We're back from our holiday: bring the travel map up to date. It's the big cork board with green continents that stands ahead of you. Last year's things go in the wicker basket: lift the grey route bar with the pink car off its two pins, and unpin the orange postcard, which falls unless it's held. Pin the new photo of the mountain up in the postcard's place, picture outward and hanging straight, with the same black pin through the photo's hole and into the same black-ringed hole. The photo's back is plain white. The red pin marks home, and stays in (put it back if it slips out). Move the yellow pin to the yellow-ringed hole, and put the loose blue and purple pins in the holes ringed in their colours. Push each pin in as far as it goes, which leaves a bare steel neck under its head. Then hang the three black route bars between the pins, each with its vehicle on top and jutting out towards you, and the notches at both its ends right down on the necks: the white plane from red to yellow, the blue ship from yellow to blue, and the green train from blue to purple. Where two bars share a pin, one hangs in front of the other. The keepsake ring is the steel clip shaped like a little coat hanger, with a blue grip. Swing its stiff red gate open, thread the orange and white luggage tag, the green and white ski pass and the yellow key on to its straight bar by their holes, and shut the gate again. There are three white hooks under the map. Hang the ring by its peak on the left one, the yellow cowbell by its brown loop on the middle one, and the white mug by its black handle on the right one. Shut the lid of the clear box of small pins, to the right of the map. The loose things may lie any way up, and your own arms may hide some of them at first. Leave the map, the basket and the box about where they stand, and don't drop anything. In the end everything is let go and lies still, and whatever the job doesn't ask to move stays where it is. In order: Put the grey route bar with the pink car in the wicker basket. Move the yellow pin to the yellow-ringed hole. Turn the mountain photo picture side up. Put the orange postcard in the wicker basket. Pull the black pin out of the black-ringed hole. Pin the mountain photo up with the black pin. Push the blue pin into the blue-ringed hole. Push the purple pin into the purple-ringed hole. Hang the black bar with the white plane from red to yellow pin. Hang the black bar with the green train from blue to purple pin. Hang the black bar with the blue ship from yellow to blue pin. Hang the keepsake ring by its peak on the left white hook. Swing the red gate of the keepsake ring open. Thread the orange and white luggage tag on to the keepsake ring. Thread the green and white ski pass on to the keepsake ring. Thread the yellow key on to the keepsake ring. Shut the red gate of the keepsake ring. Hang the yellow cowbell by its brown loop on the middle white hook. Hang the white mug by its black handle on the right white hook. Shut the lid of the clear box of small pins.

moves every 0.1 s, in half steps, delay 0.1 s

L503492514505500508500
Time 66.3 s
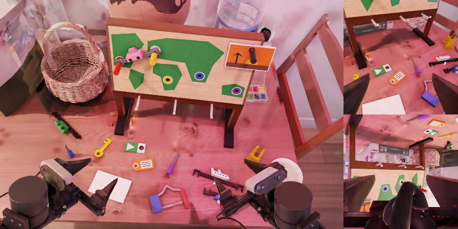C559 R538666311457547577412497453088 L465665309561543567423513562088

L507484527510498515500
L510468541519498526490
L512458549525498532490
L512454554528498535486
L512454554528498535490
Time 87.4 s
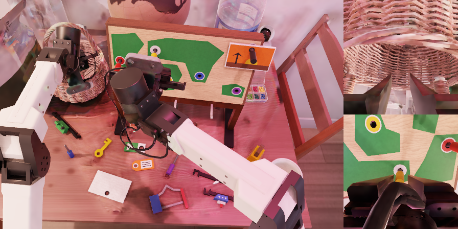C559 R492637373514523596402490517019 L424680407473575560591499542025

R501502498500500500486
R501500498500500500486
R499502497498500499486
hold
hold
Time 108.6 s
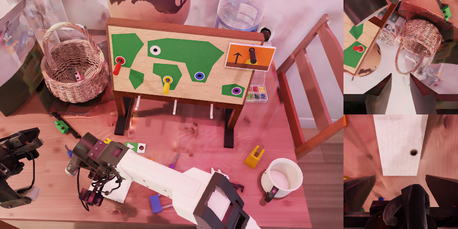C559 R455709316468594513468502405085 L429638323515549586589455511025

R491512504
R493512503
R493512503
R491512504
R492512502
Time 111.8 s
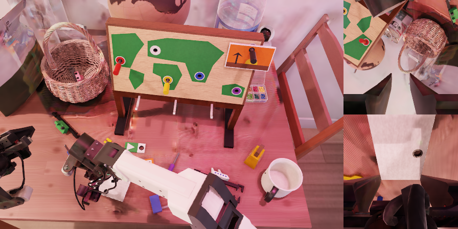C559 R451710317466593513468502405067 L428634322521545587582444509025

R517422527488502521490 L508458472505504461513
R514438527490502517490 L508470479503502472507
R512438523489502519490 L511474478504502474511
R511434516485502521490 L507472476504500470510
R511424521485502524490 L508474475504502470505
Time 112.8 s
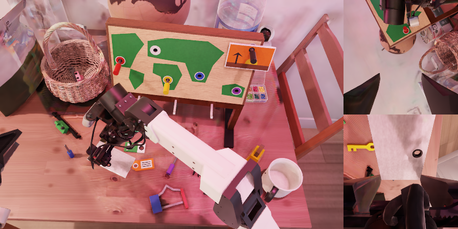C559 R455682327439579495467469411067 L432621309540520589546411499061

R505438510482506522490 L524492468502510473507
R504440509480508521490 L533506469499514474515
R500434504476508525490 L542520462498518468515
R499428509475508529490 L550536465495524469508
R501434510476508528490 L551546475495524474500
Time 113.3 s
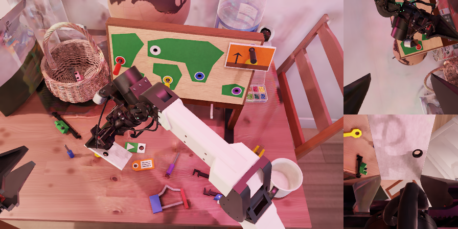C559 R455670329427567487469450419067 L439622302552509585526404494084

R498442503481506524490 L541544483495518478500
R497442501478506524490 L533546492497512482500
R496438500474508527490 L532554498497512482500
R497448501483506520490 L520538503498506487500
R495448497480506521490 L511518509500500493500
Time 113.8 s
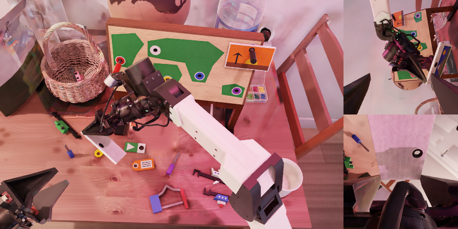C559 R454657329414547480476429434067 L451637297569501573508400494085

R494444494474506524490 L512512512500498496500
R492438490469508528490 L511508516
R490436489468508530490 L509500520
R489440484466506529490 L509498524
R487444478464502525490 L510496525
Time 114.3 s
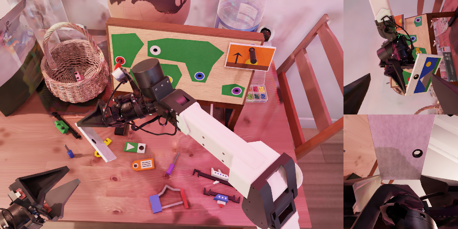C559 R452647327406527477486412455067 L455639300570500571505400495085

R488450474464500520490 L506496518
R492458474469498516490 L498494508
R495464481477498512490 L495494504
R496470484481498507490 L496496502
R499474483485498505490 L496496502
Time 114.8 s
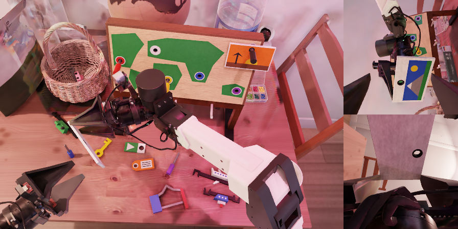C559 R449641322405510472496402478067 L457639302570500572505400495085

R499478483485498505490 L496496502
R498480487490498505490 L496496502
R498480487490498505490 L496496502
R499482486489498503490 L496496502
R500484488492498502490 L496498502
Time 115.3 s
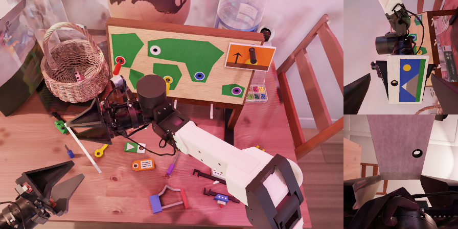C559 R448639319405505469498400492067 L456639302569500572505400495085

R502482492
R502484497
R503484499
R501486498
R501486498
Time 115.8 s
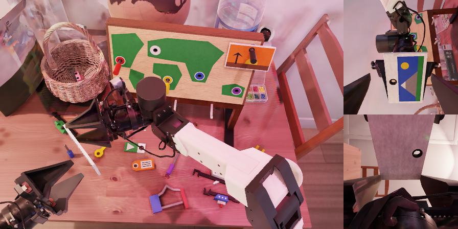C559 R448639317405504468497400496067 L456639302569500573505400495085

R503484499
R503486499
R503486499
R503486499
R503486499
R503486499
R501488498
R500492500
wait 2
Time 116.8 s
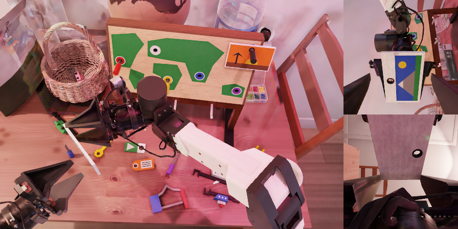C559 R449637317405503468498400495067 L456639302569500573505400495085

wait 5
L505500503
L508502507
L509502508499500497500
L509500508
L510502511
L512504512
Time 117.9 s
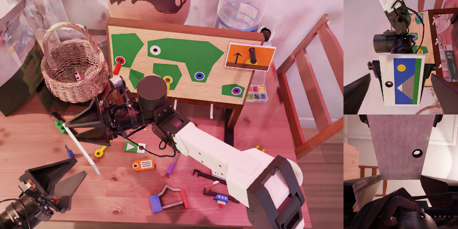C559 R448637317405503468499400494067 L458639303569499573505400494085

L513502513
L513500513
L511500513
L510498511
L510496511
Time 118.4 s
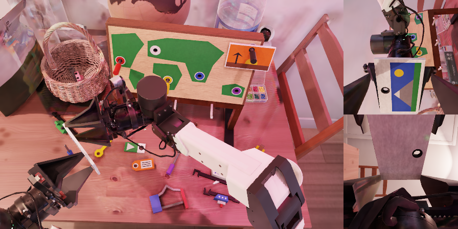C559 R448637317405503468499400494067 L460640307568500573505400496085

L513496510
L509496508
L505494503
L502494501
L503496499
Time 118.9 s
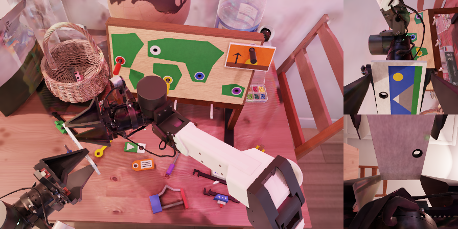C559 R448637317405503468499400494067 L462640308568500573505400496085

hold
hold
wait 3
L500500500501498498460
L500500500500498500460
L500502500500500500460
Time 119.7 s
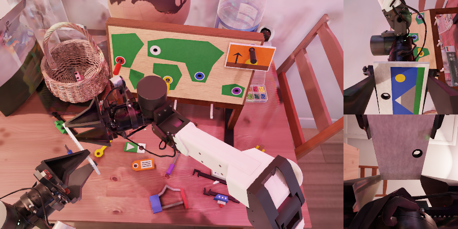C559 R448637317405503468499400495067 L462639308568499573504400495069

L500502500500500500460
L500500500500500500460
L500502500500500500460
L500502500
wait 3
R500500500500500500516
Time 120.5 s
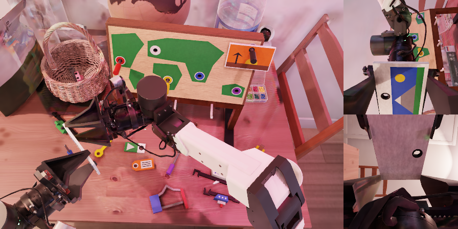C559 R448637317405503468499400495067 L463639308568499573504400495067

R500500500500500500516
R500500500500500500513
hold
hold
hold
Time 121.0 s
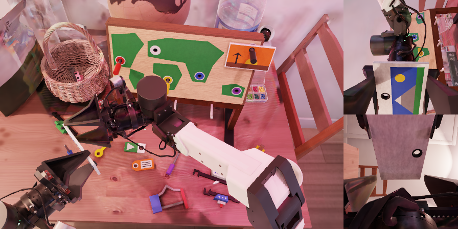C559 R448637317405503468499400494081 L463639308568499573504400495067

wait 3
R514502504
R525502508
R523500509
R521500508
R521502504
R522502506
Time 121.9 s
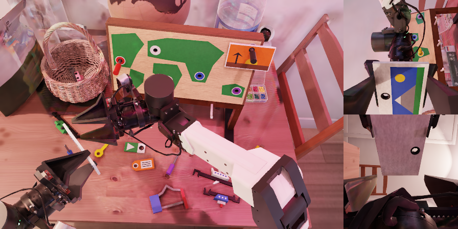C559 R453637319405503469499400494081 L463639308568499573504400495067

R516500505
R512502503
R515502502
R518502504
R517500506
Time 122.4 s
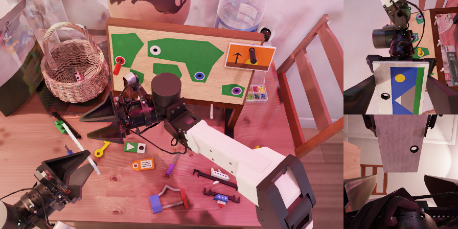C559 R456637320405503469499400494081 L463639308568499573504400495067

R512500503
R506502501
R503502499
hold
hold
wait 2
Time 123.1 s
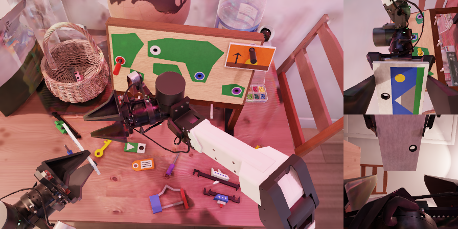C559 R458637320405503469499400494081 L462639308568499573504400495067

hold
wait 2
R517482499502506501500 L499510502492496505490
R533464496502512504500 L501522503485494510490
R543444498506518506500 L501528503480492514490
R545442499508522507500 L501532503479490515490
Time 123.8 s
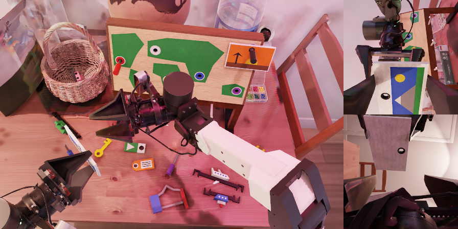C559 R462633319404502472500400493081 L463642308566506574507400502067

R542448500506520506500 L501532503479492515490
R544448501504520505500 L501532503477492514490
R547446500504522505500 L503532502477490514490
R543448498505520503500 L502530504479490515490
R542450500505520503500 L500534504473488517490
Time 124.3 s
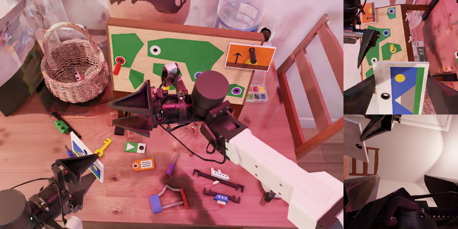C559 R473618319401498488503401487081 L463649308559528576518404521067

R545452499504522505500 L501538503470488519490
R529470502503516502500 L500526500478492513490
R522474502502512501500 L500528500478492513490
R524476503500512500500 L503534502472490516490
R520480503502510501500 L503544502467488520490
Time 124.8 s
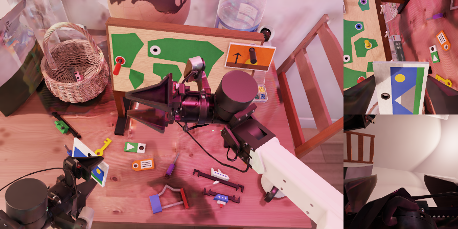C559 R481609318400496500504401484081 L463657309548550572528414542067

R506492501 L502546501467486520490
R500504504 L503546499467486520490
R498504503 L503546499465486519490
R498502503 L503548499464488520490
L503548499465488519490
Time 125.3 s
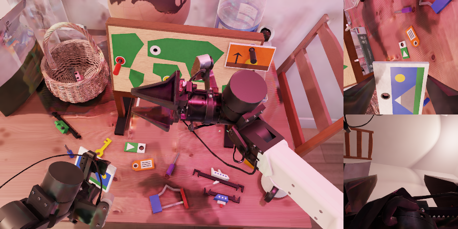C559 R482607318400495503504401483081 L464667309532573560535432565067

L504550498467488520490
L504550498467488520490
L504552498464488520490
L503554495464488520490
L503560495464488520490
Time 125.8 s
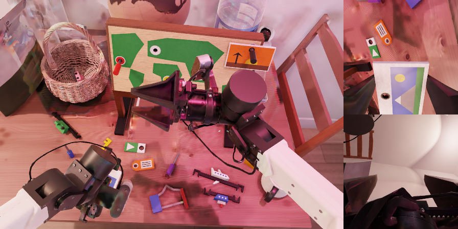C559 R482607319400495503504401483081 L464680309510593536536463586067

L503562495465488519490
L504564493466488517490
L504564493467490515490
L504564493470492515490
L503556495477494512490
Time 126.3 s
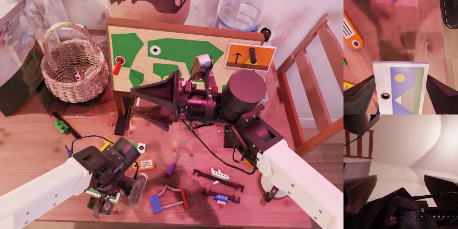C559 R482607319400495503504401483081 L465695309492599511530492595067

L503536495484496507490
L505528496492498502490
L505528496493500500490
L503532495
L503522495
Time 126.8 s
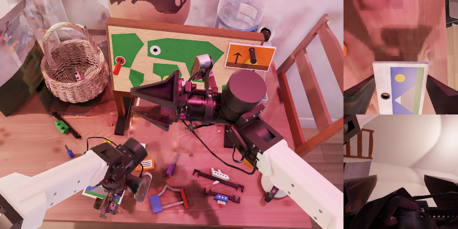C559 R482607319400495503504401483081 L465702309487599503527501596067

L503518495
L503518495
L501520494
L503520495
L503520495
